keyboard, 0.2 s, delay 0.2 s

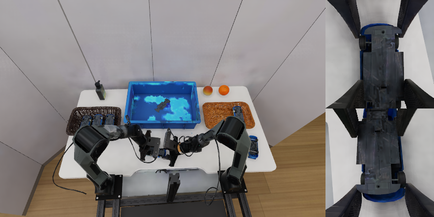R 14 978 346, -63 77 10, 17 1 99, 49. L -60 955 353, 35 94 -7, -17 -1 -99, 44. Camera 1018, 0 84 55, 100 0 0

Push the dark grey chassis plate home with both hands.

R> s1 x10 L> f4 s1 x10
